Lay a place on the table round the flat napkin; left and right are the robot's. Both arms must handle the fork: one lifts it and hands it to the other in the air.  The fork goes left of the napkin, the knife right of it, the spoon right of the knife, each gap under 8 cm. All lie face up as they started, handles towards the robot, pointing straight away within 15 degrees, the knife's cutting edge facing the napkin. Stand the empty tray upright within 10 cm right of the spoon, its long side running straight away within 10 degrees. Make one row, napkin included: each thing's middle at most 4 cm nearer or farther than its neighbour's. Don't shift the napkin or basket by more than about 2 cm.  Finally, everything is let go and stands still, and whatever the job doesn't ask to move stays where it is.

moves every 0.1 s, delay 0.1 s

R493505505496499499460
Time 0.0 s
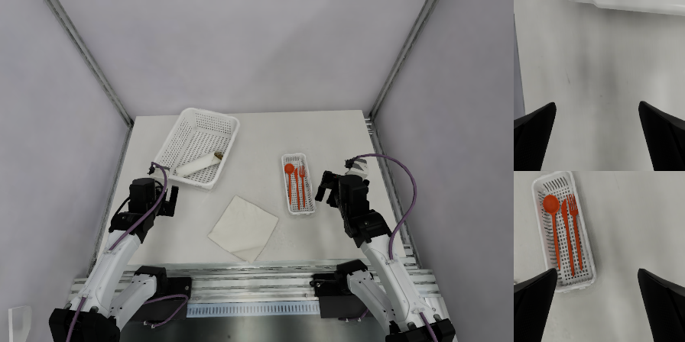C560 R561700348503556583597517484085 L412712346484567573595529494085

R487510510491497497460
R478517518484496495460
R472517524481495493485
R469516526481495492490
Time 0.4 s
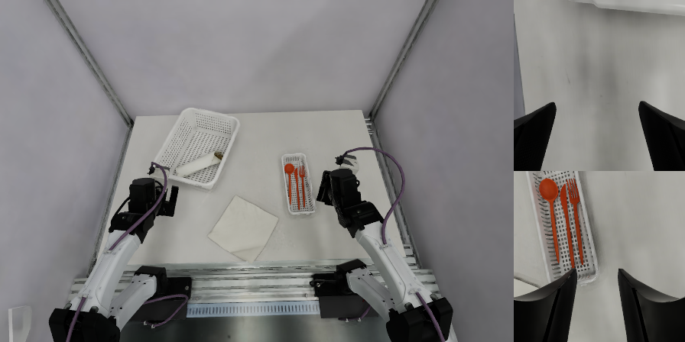C560 R556705351502566575598512487038 L412712346484567573595529494085

R470517525480495492500
R471517523480496491500
R472517524480496491500
R470521523478495490500
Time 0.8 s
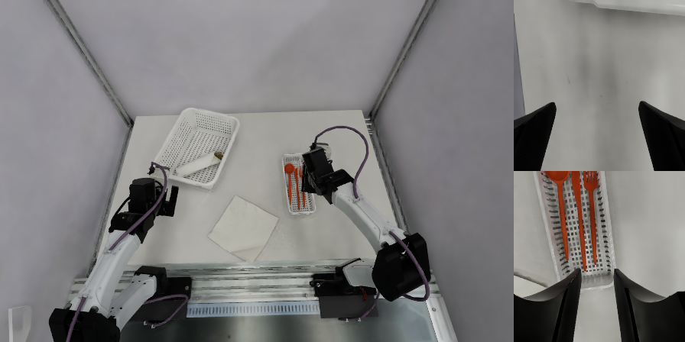C560 R545713360503582558600501494033 L412712346484567573595529494085

R469524521477495490500
R469523519478495491500
R470523516480496492500
R476518509483497494500
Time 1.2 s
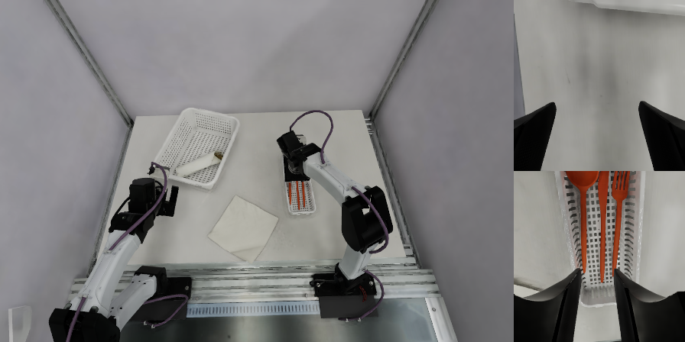C560 R533721370508591540600491501033 L412712346484567573595529494085

R481513505487498495500
R489507499490499496500
R493503496493499497500
R497500494495500498500
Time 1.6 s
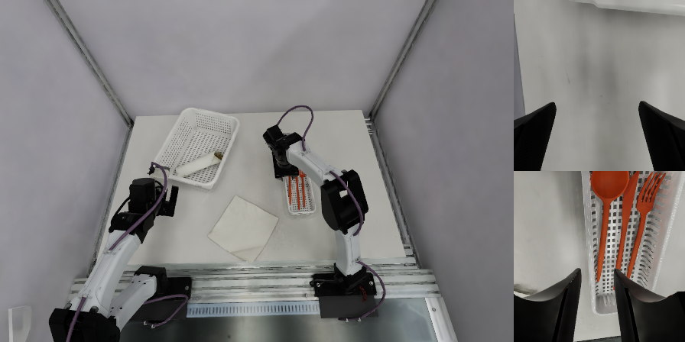C560 R527726374511595530599487505033 L412712346484567573595529494085

R499499494497500498500
R499498495
R499498496
R499498496
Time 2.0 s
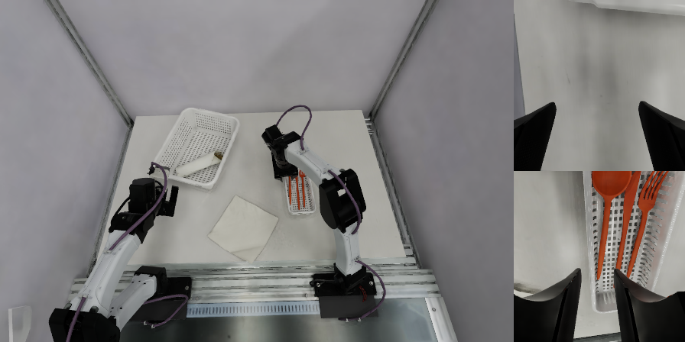C560 R527727373512595528599486506033 L412712346484567573595529494085

R499498497
R499499497
hold
hold
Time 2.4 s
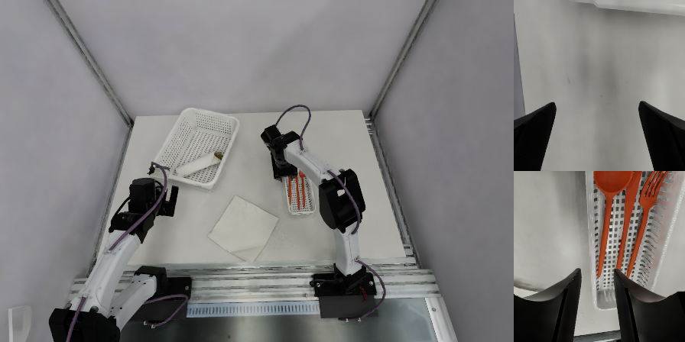C560 R526726373512596527599486506033 L412712346484567573595529494085

hold
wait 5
R499508503
R497517504
R497516504
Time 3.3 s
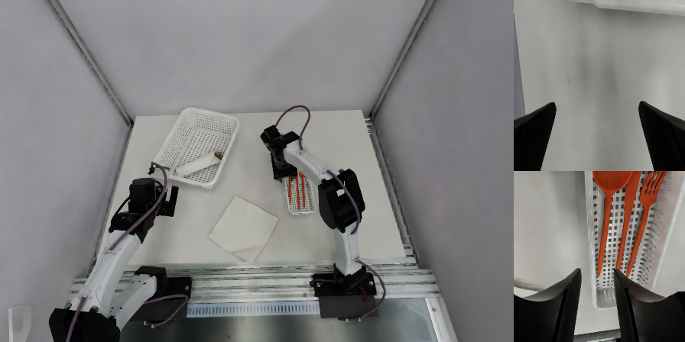C560 R526727372513596526599485506033 L412712346484567573595529494085

R497513503
R499515501
R501518501
R501521500
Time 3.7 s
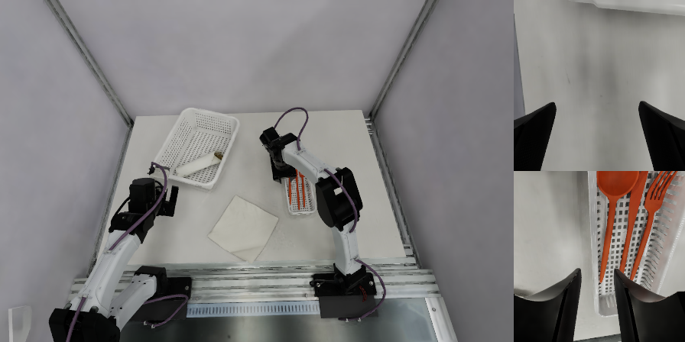C560 R526730373513596526599485506033 L412712346484567573595529494085

R501516501
R501514503
R501513503
R502515502
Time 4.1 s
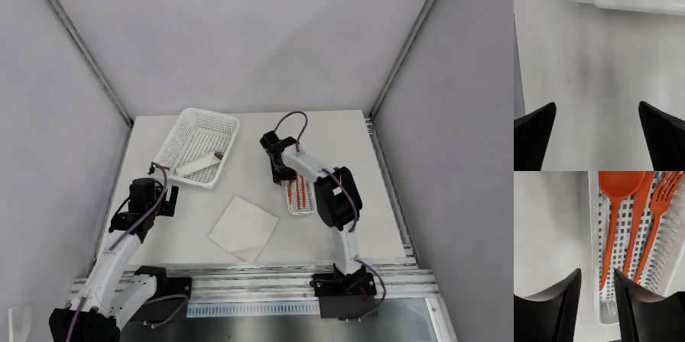C560 R526734373513596526599485506033 L412712346484567573595529494085

R503516501
R503516501
R503515502
R503512502
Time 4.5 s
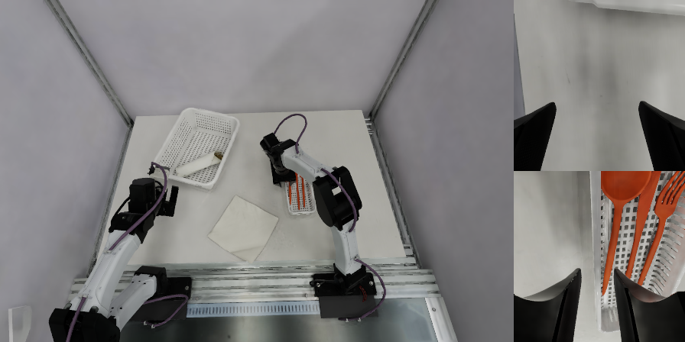C560 R526737373513596526599485506033 L412712346484567573595529494085

R503509501
R502507501
R502505500
R503505500
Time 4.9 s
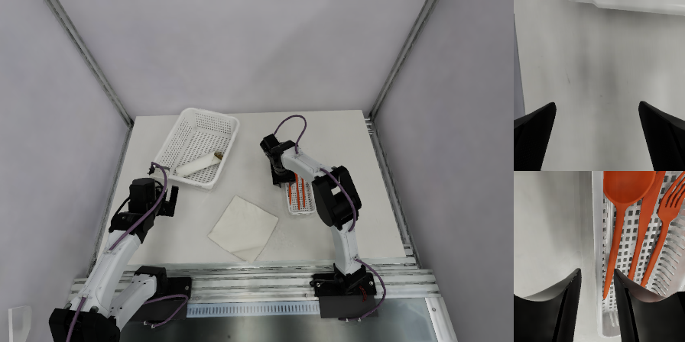C560 R526738373513596526599485506033 L412712346484567573595529494085

R503505500
R502504500
R501502501
hold
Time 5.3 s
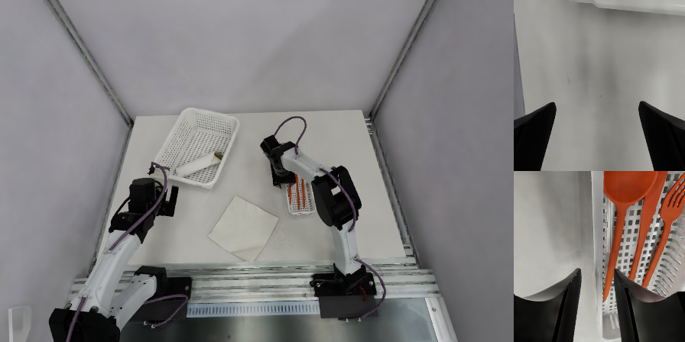C560 R526739372513596526599485506033 L412712346484567573595529494085

hold
hold
hold
hold
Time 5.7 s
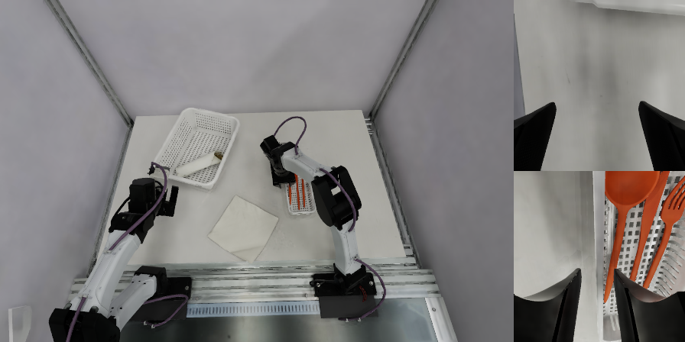C560 R526740373513595527599485506033 L412712346484567573595529494085

R501500500499499500467
R501500500499499500467
R501500500499499500480
R500500499499500501493
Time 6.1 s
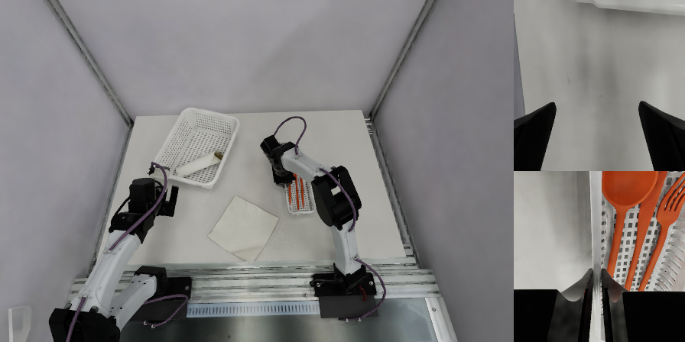C560 R526739373513595527599485507007 L412712346484567573595529494085

R500500500500500501493
R500500499500500501493
R500492499
R500485499
R504473494
R507461489
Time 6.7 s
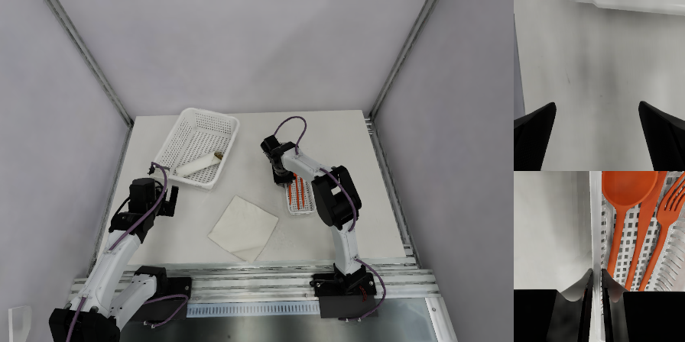C560 R526739373513596527599485507007 L412712346484567573595529494085

R519461473500501501493
R528462461
R537471449503502501493
R539482447503502501493
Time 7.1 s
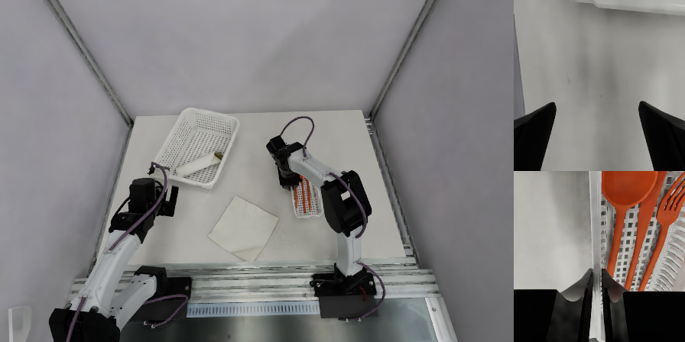C560 R533733364514596524599484506007 L412712346484567573595529494085

R537491452504502501493
R534496456505501502493
R530498463506501502493
R526499467506500502493
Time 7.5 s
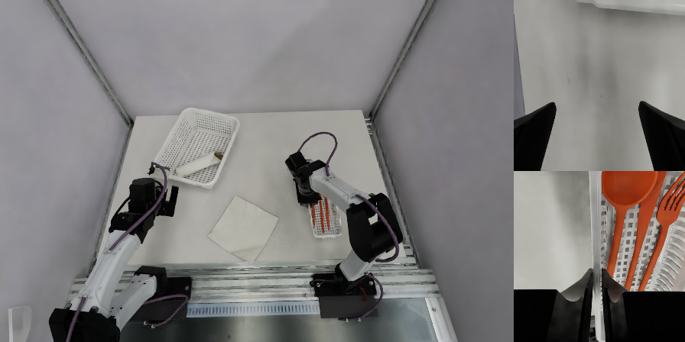C560 R548732346515596522599483504007 L412712346484567573595529494085

R519504478506500502493
R514510484505499502493
R508514492504499502493
R504515498504499502493
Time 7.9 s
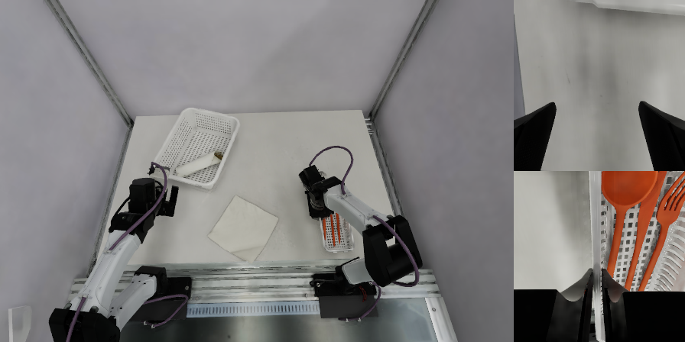C560 R556735336515596523599484503007 L412712346484567573595529494085

R500510503505499502493
R498507506506499502493
R498503507505500502493
R498502505504500501493
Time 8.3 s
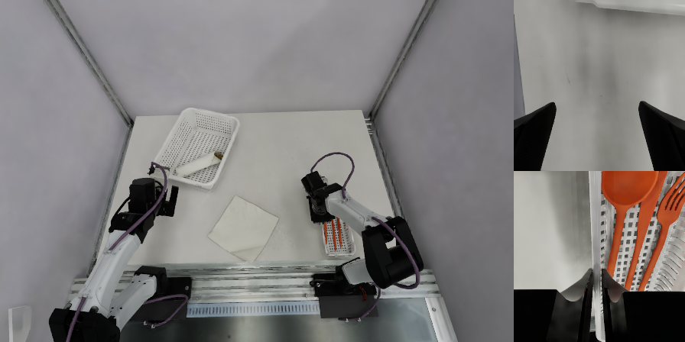C560 R557739334515596524599484503007 L412712346484567573595529494085

R498500504503500501493
R499500504503500501493
R498500503503500501493
R499500503
R499500503
R499500503
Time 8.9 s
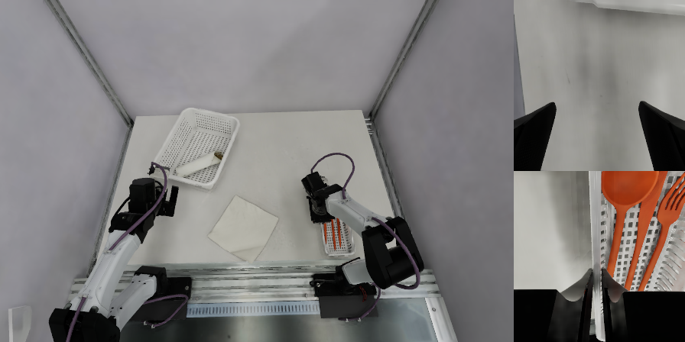C560 R557740335514596525599485503007 L412712346484567573595529494085

R499500503
R499500503
R499500503
R499500503
R499500503501500500519
R499499503501500500519
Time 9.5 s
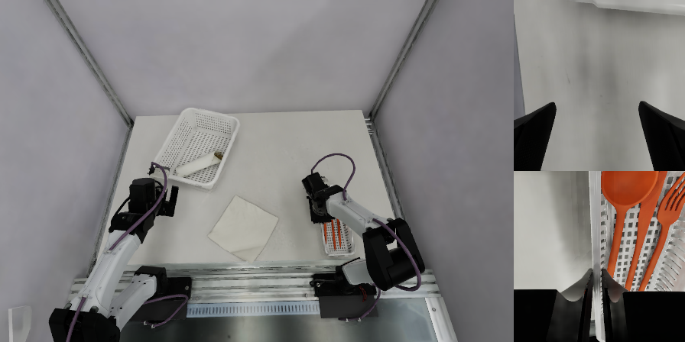C560 R557740335514596526599485503007 L412712346484567573595529494085

R499498503501500500517
R500497500
R498485498
R496472497
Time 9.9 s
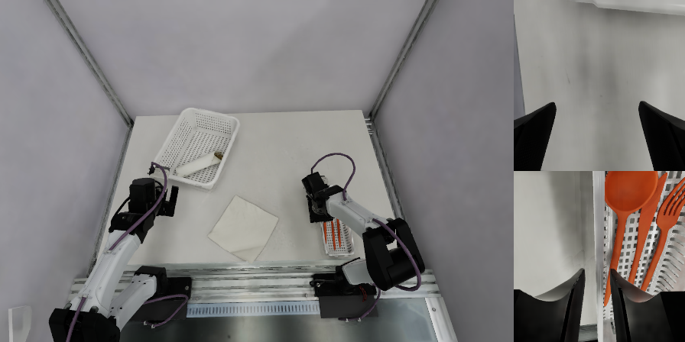C560 R556740336513595528599486502025 L412712346484567573595529494085

R508461499496502502494
R522455499495504504494
R537469496491505506495
R545486490487505506500
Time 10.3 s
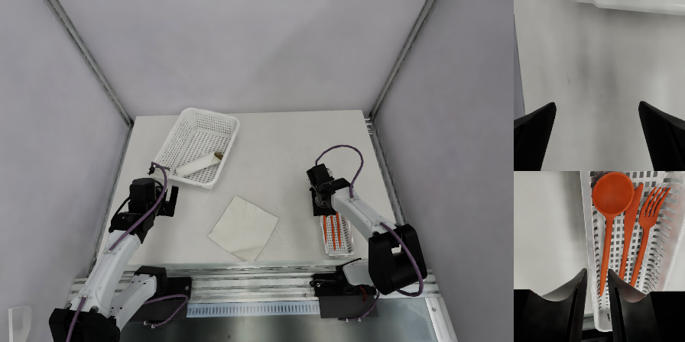C560 R559730340511595529599489498020 L412712346484567573595529494085

R536497487486501506500
R525500489488498507500
R511499492491496506500
R505497495494496505500
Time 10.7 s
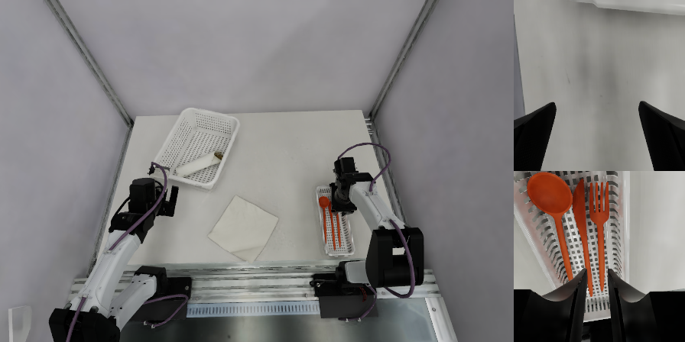C560 R572730339510597520599492491020 L412712346484567573595529494085

R500495496495496504500
R498495496496497503500
R497494496496498502500
R497495495496499502500
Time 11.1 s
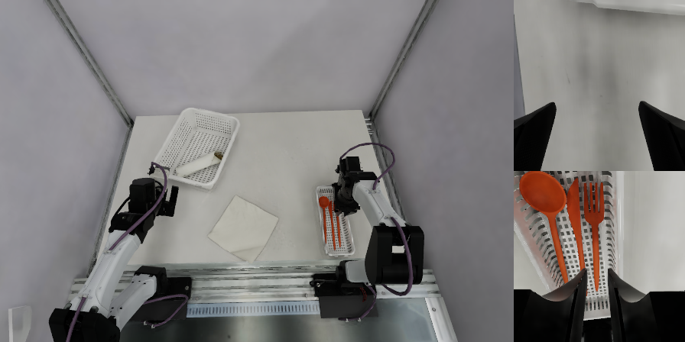C560 R574730339507598519600495493020 L412712346484567573595529494085

R497495496496499502500
R497495496496499502500
R497496496497499501500
R498498495
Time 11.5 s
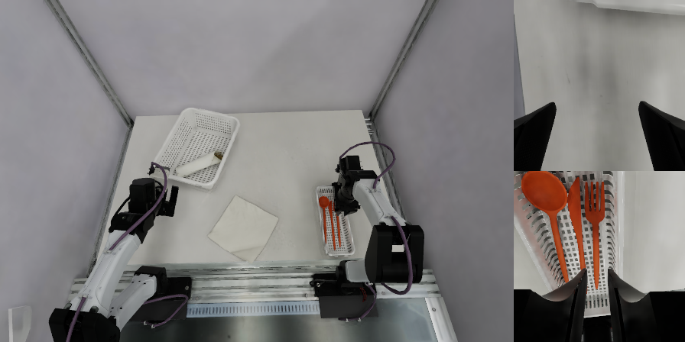C560 R574729339506598517600495494020 L412712346484567573595529494085

R499499496
R499499498
hold
hold
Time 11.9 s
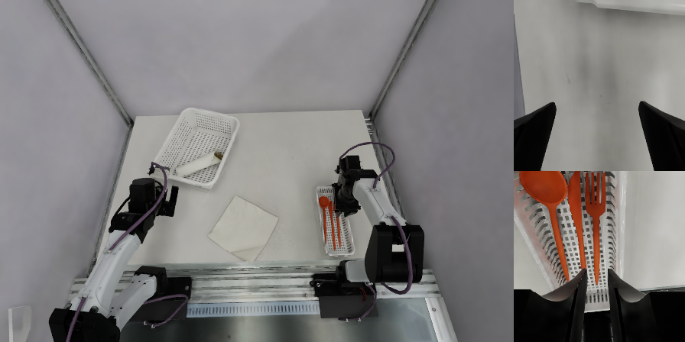C560 R574729337506599515600495494020 L412712346484567573595529494085

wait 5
R500511501
R501520501
R501528501
R501526498499501501500
R500524499
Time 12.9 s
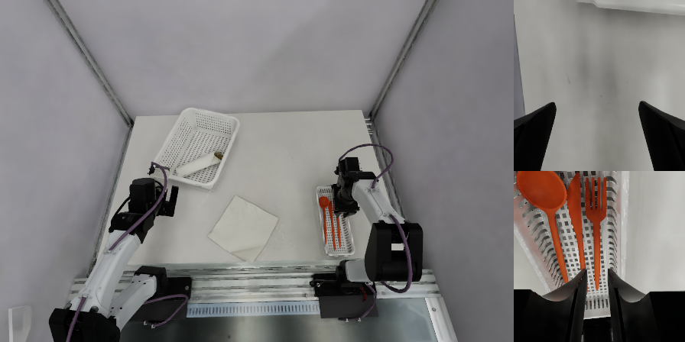C560 R574732337506599515600495494020 L412712346484567573595529494085

R500520501
R501520500
R501519498
R501518498
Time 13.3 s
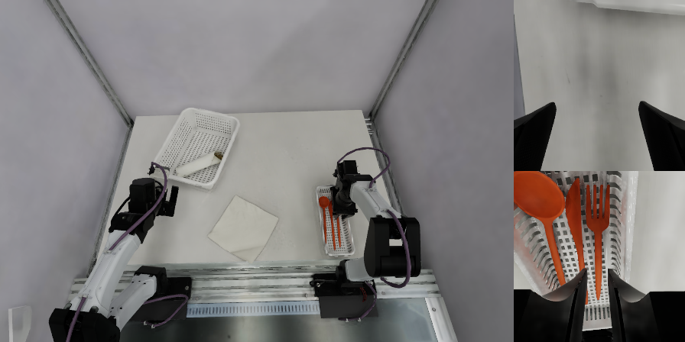C560 R573737338505599515600496494020 L412712346484567573595529494085

R501517497
R501517497
R501517496
R501514497
